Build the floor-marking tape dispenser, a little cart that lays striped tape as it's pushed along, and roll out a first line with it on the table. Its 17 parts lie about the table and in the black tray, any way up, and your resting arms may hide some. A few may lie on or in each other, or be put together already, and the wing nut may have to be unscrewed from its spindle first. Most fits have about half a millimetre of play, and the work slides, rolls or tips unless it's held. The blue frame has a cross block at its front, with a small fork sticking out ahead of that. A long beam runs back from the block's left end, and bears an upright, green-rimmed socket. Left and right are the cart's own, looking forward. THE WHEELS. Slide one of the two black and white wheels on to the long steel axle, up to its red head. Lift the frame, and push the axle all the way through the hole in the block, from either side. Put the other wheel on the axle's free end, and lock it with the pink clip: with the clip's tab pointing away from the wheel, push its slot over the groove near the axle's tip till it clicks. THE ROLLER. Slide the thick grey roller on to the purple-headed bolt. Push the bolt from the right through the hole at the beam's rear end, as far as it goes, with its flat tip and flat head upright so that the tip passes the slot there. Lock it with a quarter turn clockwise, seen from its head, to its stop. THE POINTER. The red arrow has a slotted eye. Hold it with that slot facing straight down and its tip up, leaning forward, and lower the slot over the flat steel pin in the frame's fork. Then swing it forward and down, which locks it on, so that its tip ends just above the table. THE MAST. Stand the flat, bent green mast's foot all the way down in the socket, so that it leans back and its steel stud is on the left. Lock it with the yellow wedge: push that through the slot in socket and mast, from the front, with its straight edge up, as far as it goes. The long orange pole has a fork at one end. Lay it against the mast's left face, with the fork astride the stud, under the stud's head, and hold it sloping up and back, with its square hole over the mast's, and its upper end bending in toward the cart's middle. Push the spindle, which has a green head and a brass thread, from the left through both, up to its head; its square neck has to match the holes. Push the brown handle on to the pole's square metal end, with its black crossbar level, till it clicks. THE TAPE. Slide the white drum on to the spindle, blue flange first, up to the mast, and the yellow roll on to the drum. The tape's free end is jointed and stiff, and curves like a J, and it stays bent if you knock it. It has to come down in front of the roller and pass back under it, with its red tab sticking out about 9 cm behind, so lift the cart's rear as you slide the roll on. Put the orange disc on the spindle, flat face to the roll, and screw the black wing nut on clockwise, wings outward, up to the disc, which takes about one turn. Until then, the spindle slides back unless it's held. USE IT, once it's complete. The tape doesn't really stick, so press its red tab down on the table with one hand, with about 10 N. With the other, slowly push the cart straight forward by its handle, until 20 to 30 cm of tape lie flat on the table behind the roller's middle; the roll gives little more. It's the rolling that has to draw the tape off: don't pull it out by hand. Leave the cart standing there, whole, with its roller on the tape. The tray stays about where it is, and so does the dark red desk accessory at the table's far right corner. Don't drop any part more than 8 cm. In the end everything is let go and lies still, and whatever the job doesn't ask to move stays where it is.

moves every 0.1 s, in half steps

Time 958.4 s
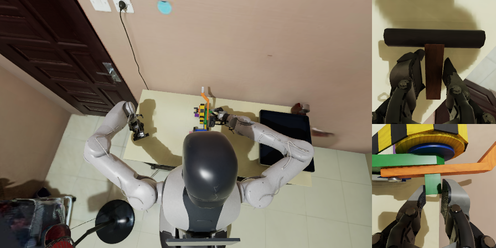C570 R538770373434547558508427567021e633705288 L417791338516595474409504460023e399691286

L551470543502466487490
L553470543502466487490
L553470545502468487490
L553470545504468487490
